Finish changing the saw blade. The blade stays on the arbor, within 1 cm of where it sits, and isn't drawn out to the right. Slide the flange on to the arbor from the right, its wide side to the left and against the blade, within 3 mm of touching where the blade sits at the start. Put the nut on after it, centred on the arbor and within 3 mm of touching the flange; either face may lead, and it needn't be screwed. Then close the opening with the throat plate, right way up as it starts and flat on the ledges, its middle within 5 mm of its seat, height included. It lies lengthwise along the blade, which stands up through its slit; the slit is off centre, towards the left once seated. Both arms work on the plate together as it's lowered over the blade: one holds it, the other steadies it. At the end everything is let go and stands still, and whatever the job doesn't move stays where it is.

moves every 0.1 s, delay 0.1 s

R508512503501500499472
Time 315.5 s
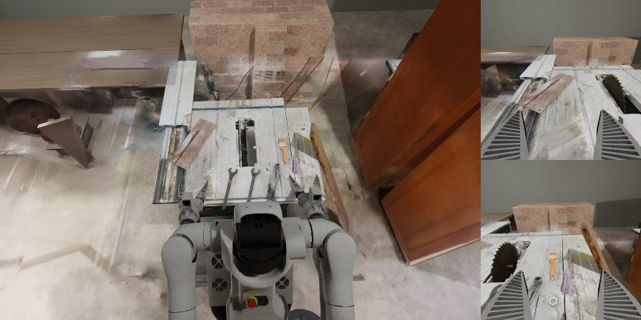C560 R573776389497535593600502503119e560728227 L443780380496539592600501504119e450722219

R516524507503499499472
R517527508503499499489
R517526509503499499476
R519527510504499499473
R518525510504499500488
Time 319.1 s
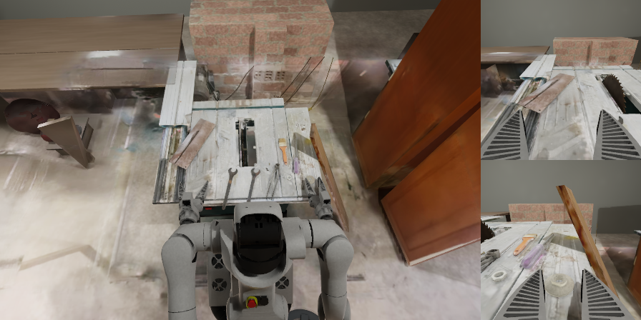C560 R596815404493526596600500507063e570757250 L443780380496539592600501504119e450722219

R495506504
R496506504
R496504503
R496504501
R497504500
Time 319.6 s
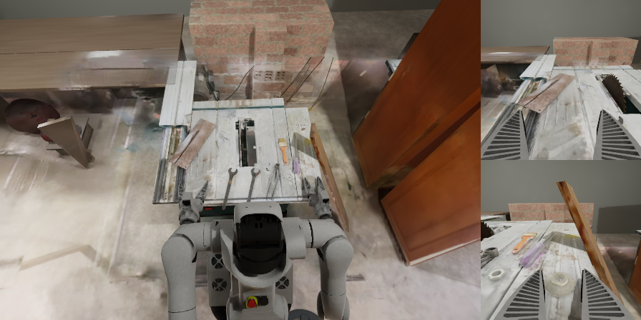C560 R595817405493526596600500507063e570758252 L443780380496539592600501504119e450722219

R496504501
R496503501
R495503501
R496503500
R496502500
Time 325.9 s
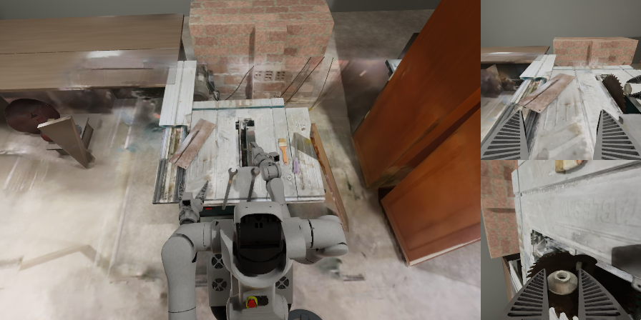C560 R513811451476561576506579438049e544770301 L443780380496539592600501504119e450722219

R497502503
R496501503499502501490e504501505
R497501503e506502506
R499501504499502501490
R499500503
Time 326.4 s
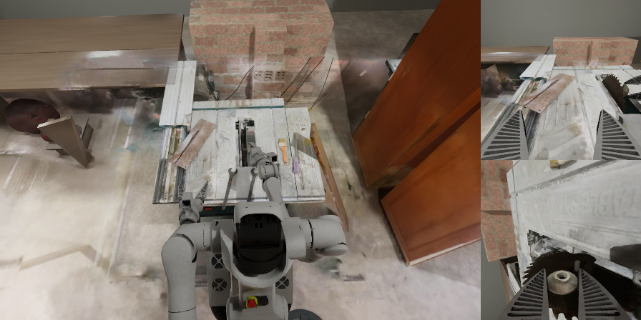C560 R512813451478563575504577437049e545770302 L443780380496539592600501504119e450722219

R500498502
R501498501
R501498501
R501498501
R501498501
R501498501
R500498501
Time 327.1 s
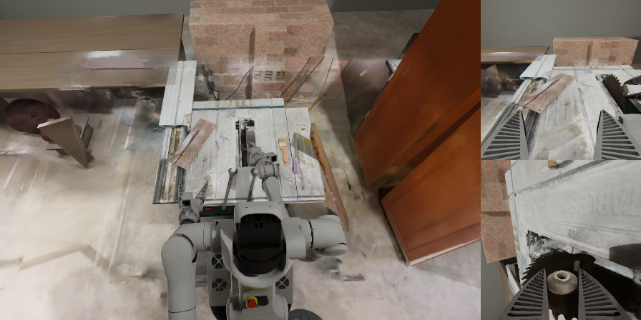C560 R511813451478562575503577437049e544769304 L443780380496539592600501504119e450722219

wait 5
R500514507496501500490
R500528513491500500490
R502528514491500500490
R502522514493500499490
R500522512493500499490e507498527
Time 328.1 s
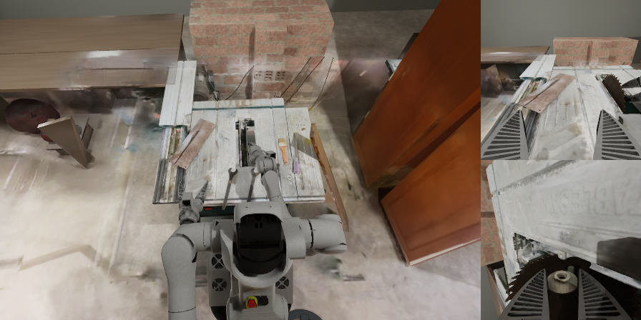C560 R511823456479570568503570428049e543768313 L443780380496539592600501504119e450722219

R501520511494500500490e509498525
R505516510495500499490
R503513507496500499490
R503510506
R502509505
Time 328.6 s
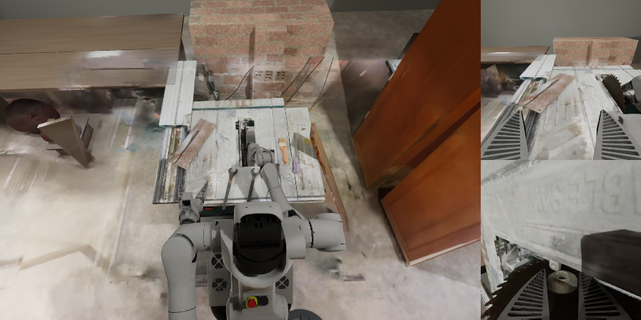C560 R510830459479576562504564423049e545767321 L443780380496539592600501504119e450722219

R503508504e509502504
R502506502e511503503
R504504502
R503503501
R501502500
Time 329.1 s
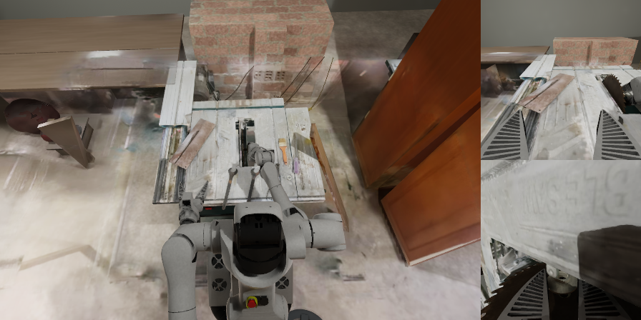C560 R511832461479576562504564423049e546767323 L443780380496539592600501504119e450722219

R498502500
R496502500
R495502500
R495501500
R497501500e504501501
Re505502500
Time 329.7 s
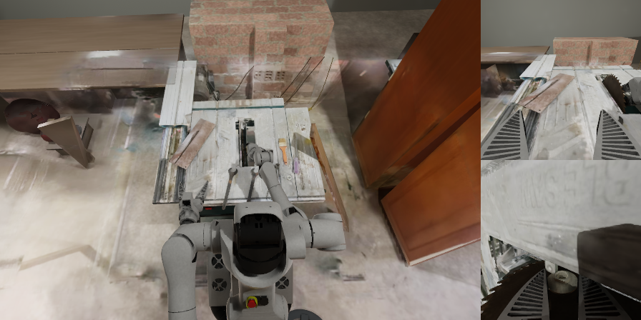C560 R509833460479576561503563423049e546767324 L443780380496539592600501504119e450722219

R502500501
hold
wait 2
R498501500
R495501500500499501490
R493501500500498502490
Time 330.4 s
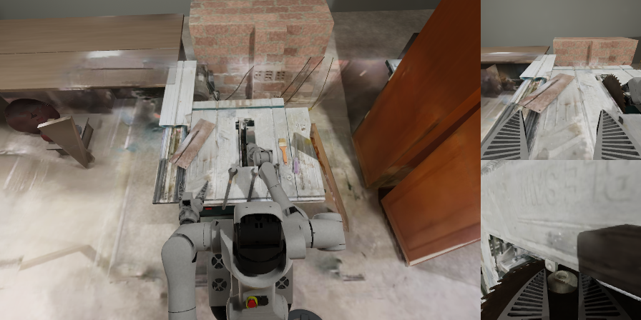C560 R508833460479576562504564423049e547767324 L443780380496539592600501504119e450722219

R492501500500498503490
R497500501
R498500501500499502490e509502502
R497501501500498503490e510502503
R500501501
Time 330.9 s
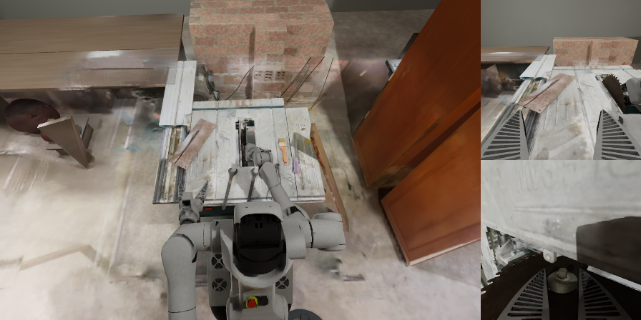C560 R504833460473575561503564423049e548767324 L443780380496539592600501504119e450722219

R499500501
R499500501
R498500500
R497500500
R497500500
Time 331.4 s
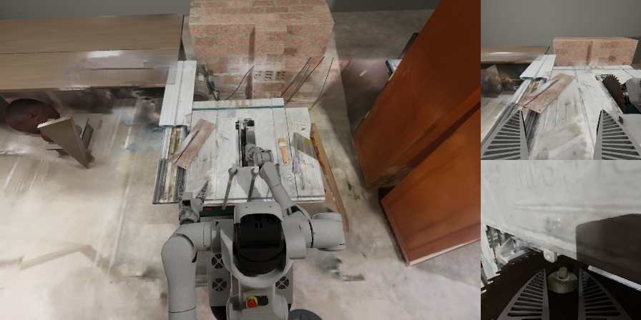C560 R504833460473575561503564423049e549767325 L443780380496539592600501504119e450722219

R498500500
R498500500
R498500500
R498500500
R498500500
R498500500
R498500500
R498500500
R498499500
R498499500
R498499500
R498499500
R499499500
R500499500
R500500499500499500514
R499500500500499500512
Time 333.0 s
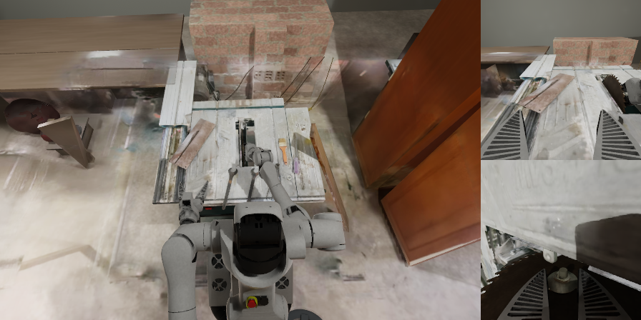C560 R504833461473575561503564423049e549767325 L443780380496539592600501504119e450722219

R499499500500500501511
hold
hold
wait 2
R503499500
R506499500
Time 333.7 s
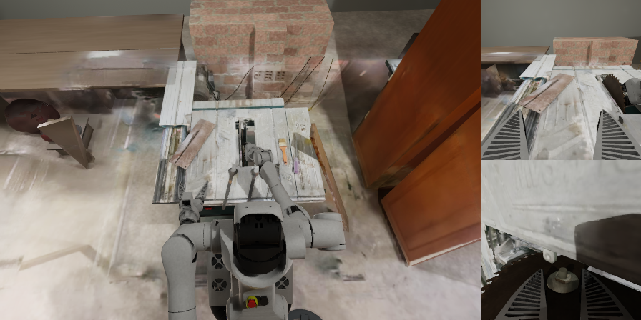C560 R504833460473575561504564423058e549767325 L443780380496539592600501504119e450722219

R508497498501500500500
R509495495502500500500
R510492490503501499500
R511490487504501499500
R513488483505501500500e517510473
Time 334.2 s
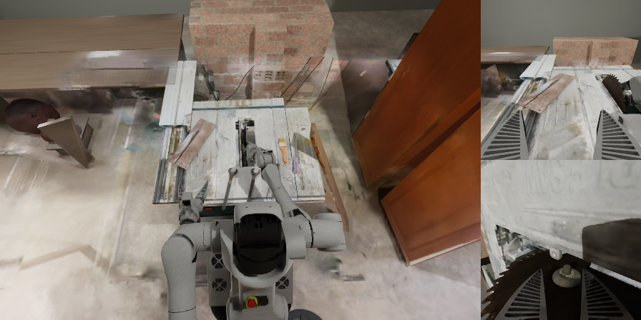C560 R505828459471572564503567426059e552769320 L443780380496539592600501504119e450722219

R514487480506500499500e519511469
R517485477508501499500
R517482474509501499500
R516482469508500499500
R515482467509500499500
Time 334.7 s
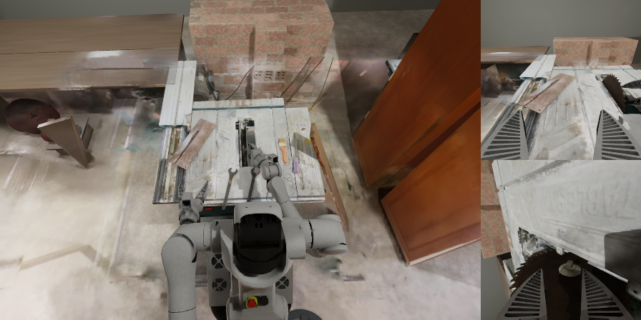C560 R512817448471560574502578437059e561773303 L443780380496539592600501504119e450722219

R515484475510496495500
R515486482510492490500
R517486487511491487494
R519487487511491487494
R518489485511491487492
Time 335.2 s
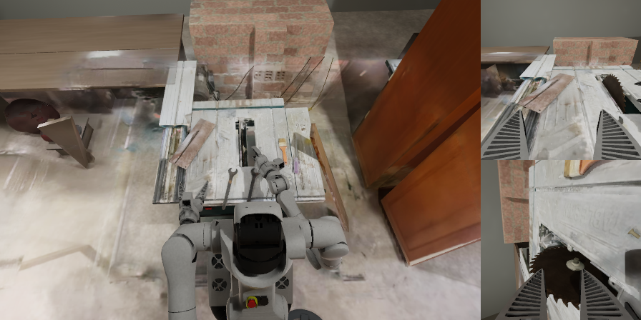C560 R517808441469550581517587454055e573774290 L443780380496539592600501504119e450722219

R518490484512491487500
R517493483511491487494
R517495482511491486500
R517495481511490487494
R517496480511490487500
